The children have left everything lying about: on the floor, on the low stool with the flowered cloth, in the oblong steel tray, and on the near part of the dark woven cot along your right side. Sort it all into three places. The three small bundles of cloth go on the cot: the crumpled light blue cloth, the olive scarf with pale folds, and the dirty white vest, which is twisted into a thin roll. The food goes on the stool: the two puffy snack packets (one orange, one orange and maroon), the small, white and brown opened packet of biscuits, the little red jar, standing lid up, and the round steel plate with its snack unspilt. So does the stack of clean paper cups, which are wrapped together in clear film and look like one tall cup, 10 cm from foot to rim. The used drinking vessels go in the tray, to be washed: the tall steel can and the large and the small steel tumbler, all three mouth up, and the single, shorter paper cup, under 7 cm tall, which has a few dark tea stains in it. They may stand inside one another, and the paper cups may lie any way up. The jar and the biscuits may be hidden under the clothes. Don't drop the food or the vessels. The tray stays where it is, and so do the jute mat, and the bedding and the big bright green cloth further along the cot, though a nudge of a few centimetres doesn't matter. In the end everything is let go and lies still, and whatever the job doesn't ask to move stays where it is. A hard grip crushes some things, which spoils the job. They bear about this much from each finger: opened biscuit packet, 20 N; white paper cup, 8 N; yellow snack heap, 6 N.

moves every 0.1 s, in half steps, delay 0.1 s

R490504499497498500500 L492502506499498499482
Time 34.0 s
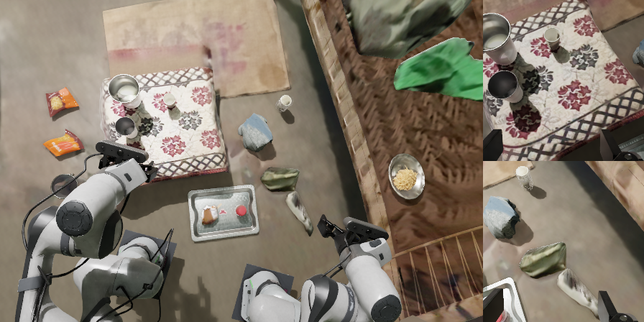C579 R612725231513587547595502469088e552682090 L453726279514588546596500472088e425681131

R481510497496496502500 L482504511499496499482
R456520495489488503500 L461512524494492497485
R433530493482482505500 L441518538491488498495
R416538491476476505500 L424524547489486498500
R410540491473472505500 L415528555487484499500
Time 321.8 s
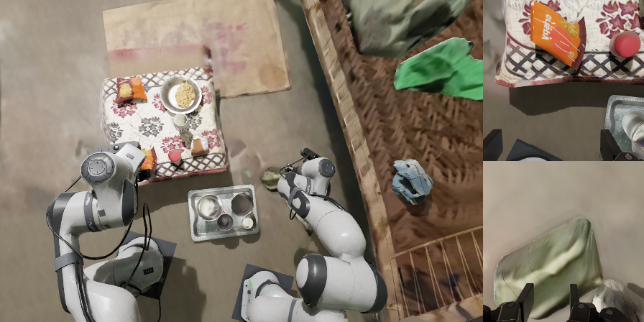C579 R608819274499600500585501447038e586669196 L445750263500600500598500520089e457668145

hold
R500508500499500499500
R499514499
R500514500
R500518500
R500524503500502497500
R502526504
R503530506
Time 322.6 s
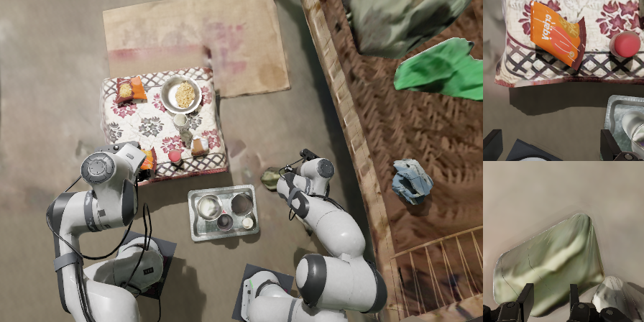C579 R607820273499600500584500446038e586669196 L445750263500600500598500520089e457668145

R505534507
R507532507
R507534507
R509534508
R508532510
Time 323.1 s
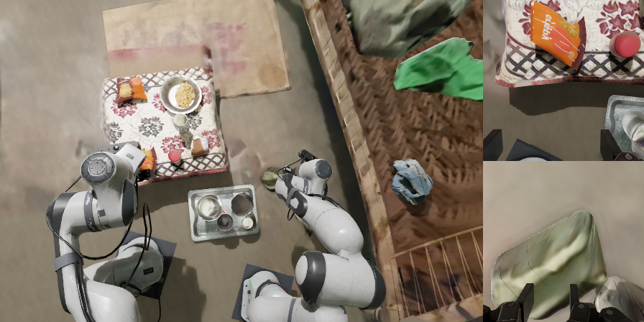C579 R607823272499600499584500445038e586670198 L445750263500600500598500520089e457668145

R508532510501500499500
R508534510
R508532510
R506534511
R506534511
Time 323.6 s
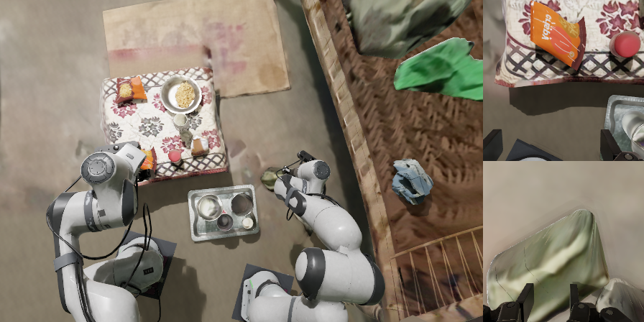C579 R607826272499600499584500445038e587672200 L445750263500600500598500520089e457668145

R508534512
R506534514501502499500
R506534514
R508534515
R508534515
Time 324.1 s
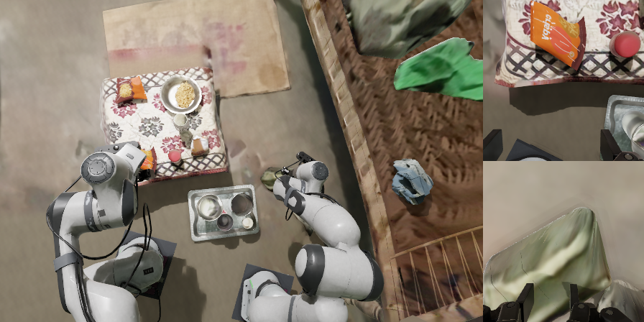C579 R607829271499600499583500445038e587673201 L445750263500600500598500520089e457668145

R506536517
R508534518
R508534518
R507536520
R507534520
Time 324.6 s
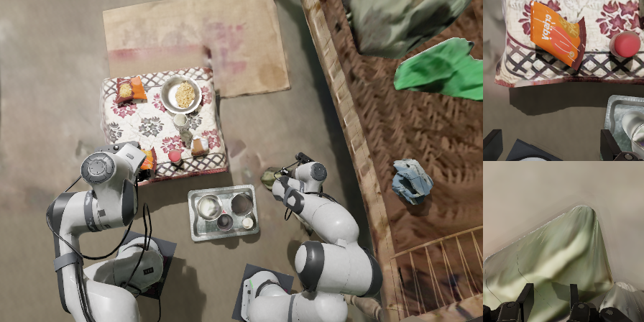C579 R606832271499600499583500445038e588675203 L445750263500600500598500520089e457668145

R507536520
R507538520
R507536520
R507536520
R507538520
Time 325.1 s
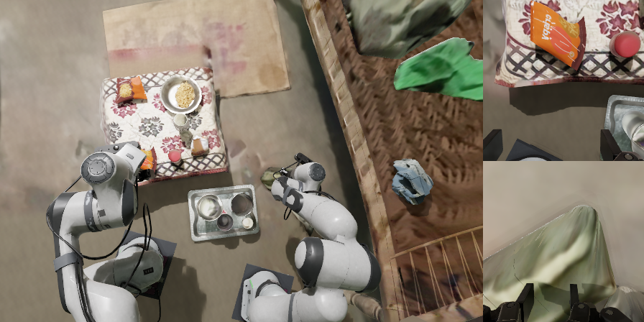C579 R606836271499600499583500445038e588677205 L445750263500600500598500520089e457668145

R508536518
R508536518
R508538518
R508540518
R508546518
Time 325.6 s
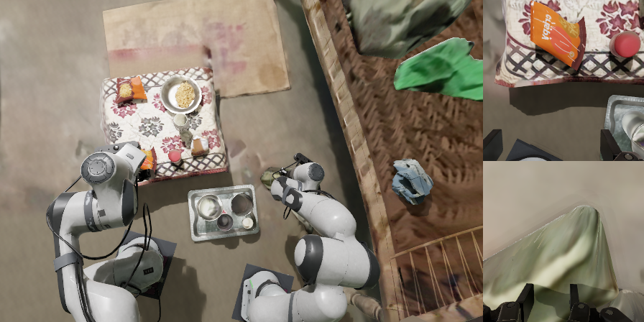C579 R606837271499600500583500445038e588678206 L445750263500600500598500520089e457668145

R500500500
R500500500
hold
hold
R503506500
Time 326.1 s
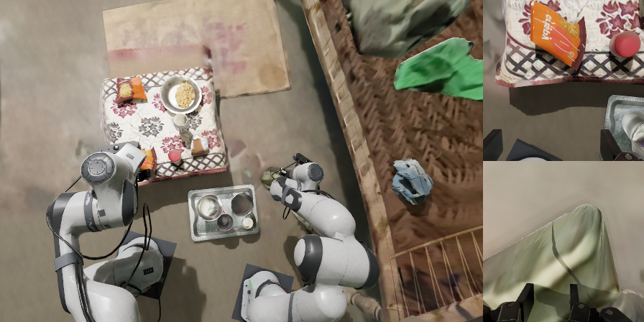C579 R606837271499600500583500445038e588678206 L445750263500600500598500520089e457668145

R503510500
R503510500500500500462
R503510500500500500462
R504510498500500500465
R506512497497500500475
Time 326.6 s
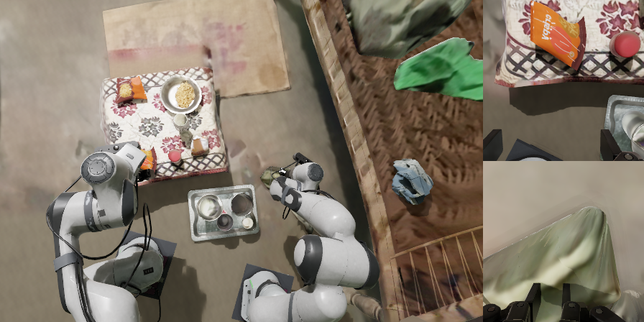C579 R606837272499600500583501445014e588678206 L445750263500600500598500520089e457668145

R506512497497500500486
R506512497499500499489
R504512498499500499489
R504512498500500500490
R504512498
R504510498
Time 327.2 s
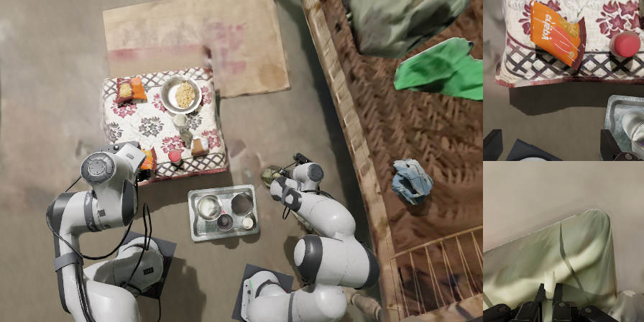C579 R606837272499600500583501445010e588678206 L445750263500600500598500520089e457668145

R504510498
R504508498
R504500498
R504494498
R504472498
R503450497
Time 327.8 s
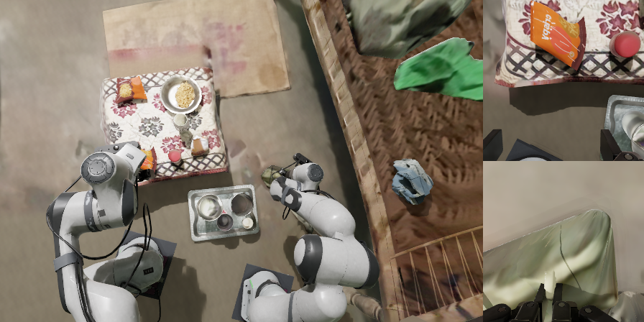C579 R606837272499600500583501445010e588677205 L445750263500600500598500520089e457668145

R503414497
R501382499
R497356497
R494342495
R492350490
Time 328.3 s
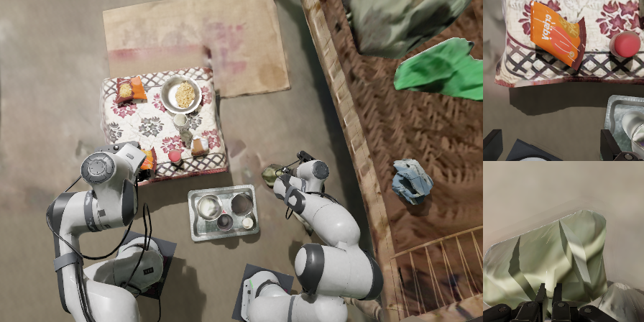C579 R607824273499600500583500444009e586671199 L445750263500600500598500520089e457668145

R491364486
R489396485
R492420485
R491446486
R492462488
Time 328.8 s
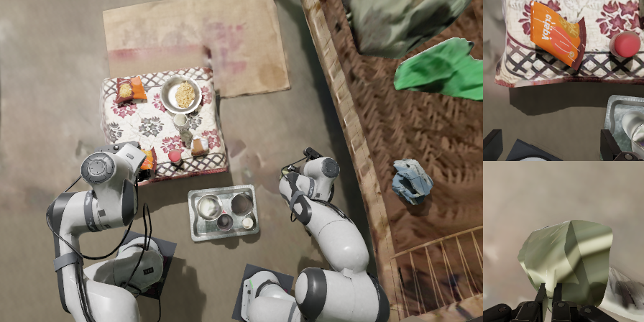C579 R607809272499600500583501444009e583664189 L445750263500600500598500520089e457668145

R492470490
R494472492
R494472495
R496474496
R496478496
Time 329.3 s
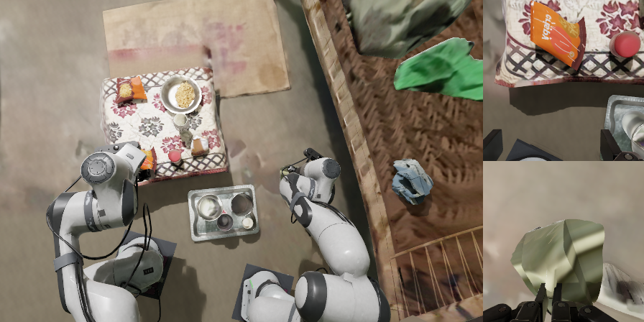C579 R606807272499600500583501444009e583663186 L445750263500600500598500520089e457668145

R497488497
R500496497
hold
R501506501
R503506503
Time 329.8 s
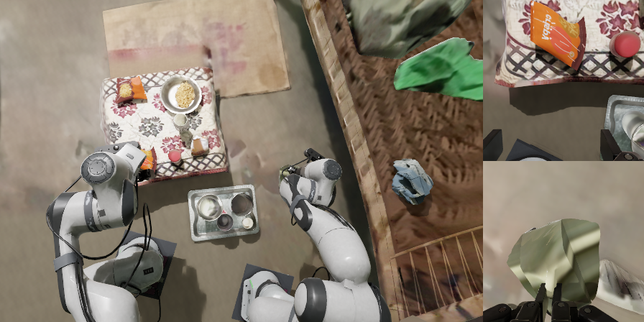C579 R606804271499600500583501444009e582661184 L445750263500600500598500520089e457668145

R502504504
R502504504
R502504504
R502504504
R502504504
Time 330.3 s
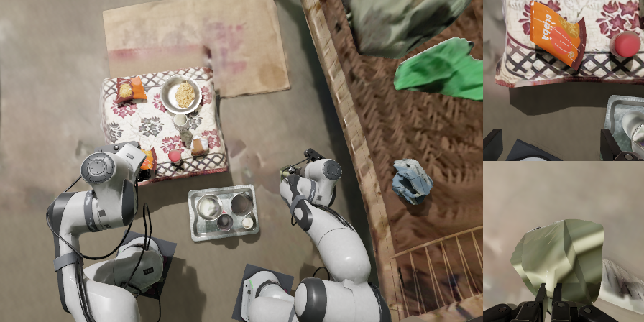C579 R606804271499600500583501444009e582661184 L445750263500600500598500520089e457668145

R502504504
R502504504
R502504504
R503504506
R503502506
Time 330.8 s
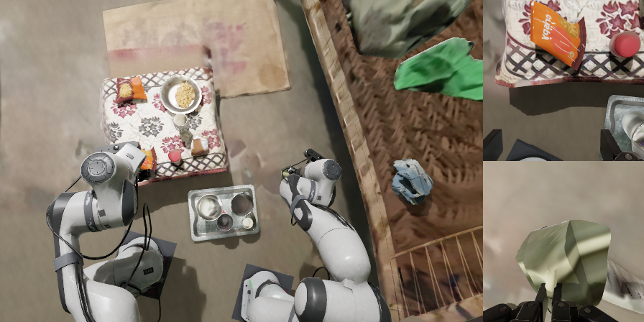C579 R606805270499600500583501444009e582661184 L445750263500600500598500520089e457668145

R502500507
R502500507
R502500504
hold
hold
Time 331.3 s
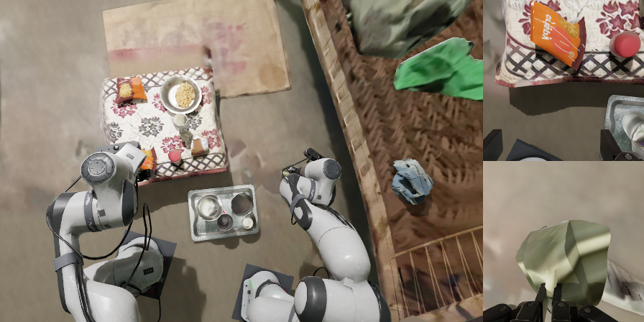C579 R606805271499600500583501444009e582662185 L445750263500600500598500520089e457668145

hold
hold
hold
hold
hold
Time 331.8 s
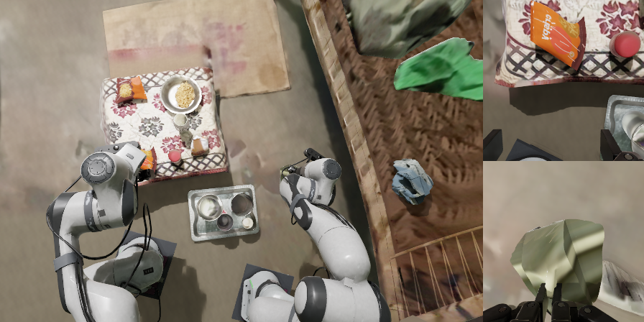C579 R606805271499600500583501445009e582662185 L445750263500600500598500520089e457668145

hold
hold
hold
hold
hold
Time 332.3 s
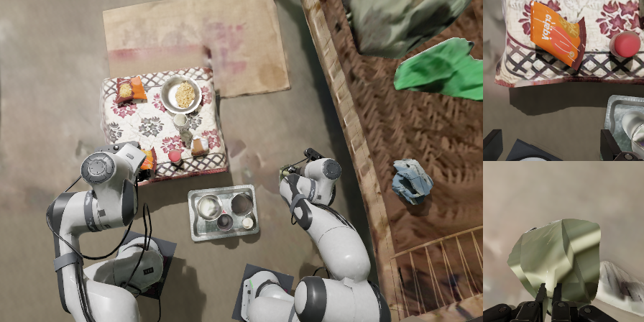C579 R606805271499600500583501445009e582662185 L445750263500600500598500520089e457668145

hold
hold
hold
hold
hold
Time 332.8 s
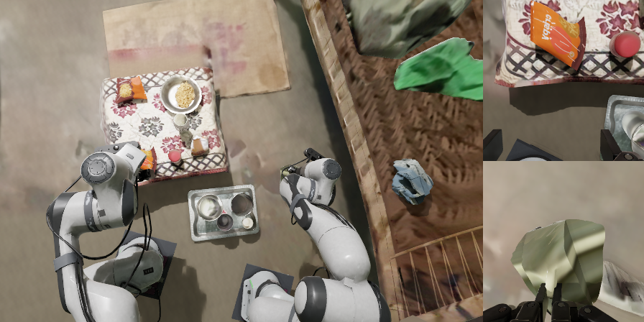C579 R606805271499600500583501445009e582662185 L445750263500600500598500520089e457668145

hold
hold
hold
hold
hold
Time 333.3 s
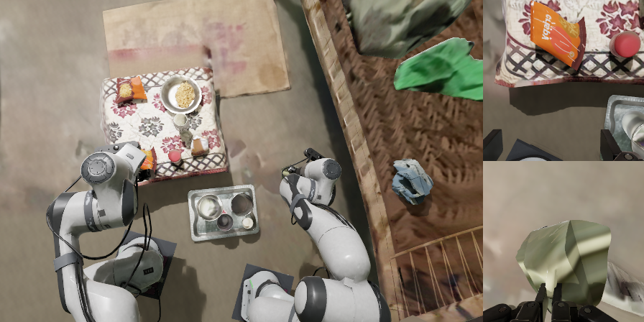C579 R606805271499600500583501445009e582662185 L445750263500600500598500520089e457668145

hold
hold
hold
hold
hold
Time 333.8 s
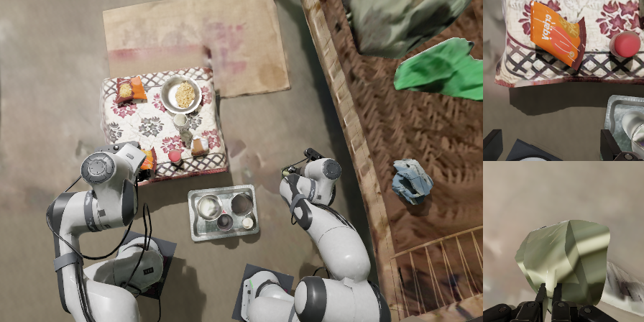C579 R606805271499600500583501445009e582662185 L445750263500600500598500520089e457668145

hold
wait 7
R500488500
R500478500
R501446496499496499491
R501416493499494499491
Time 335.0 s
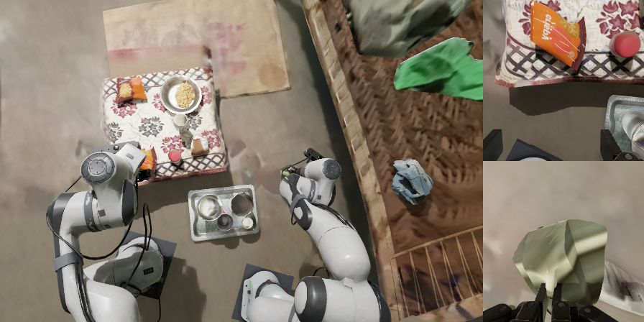C579 R606804272500600501583501445009e581661183 L445750263500600500598500520089e457668145

R502380483496492499491
R503356476496490499491
R508346467496488499491
R512344460497486500491
R518348454497486500491
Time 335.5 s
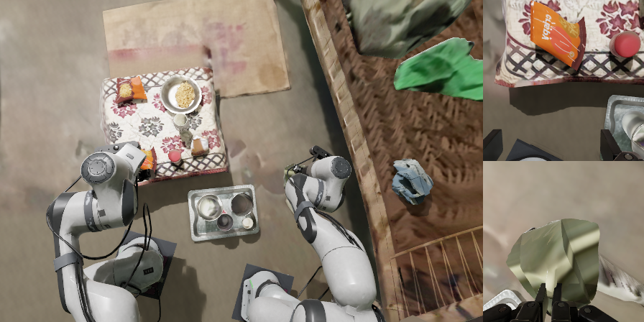C579 R607783269502600500586498448009e578656170 L445750263500600500598500520089e457668145

R520354451496484502491
R526358448496484502491
R529360448496484502491
R533362446496484502491
R537364445496484502491
